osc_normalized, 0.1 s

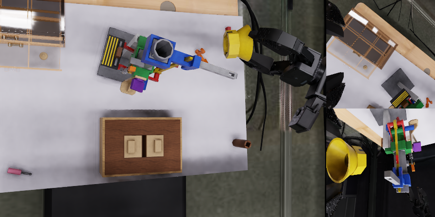R 459 -156 311, 44 84 -32, 16 28 95, 77. L 480 358 326, 15 -32 -94, -82 -57 7, 65. Camera 292 202 876, 4 -30 -95, -1 -95 30

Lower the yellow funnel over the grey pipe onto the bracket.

[0.003, 0.056, 0.041, -0.046, -0.072, 0.075, 0.13, 0.000, 0.000, 0.000, 0.000, 0.000, 0.000, -0.58]
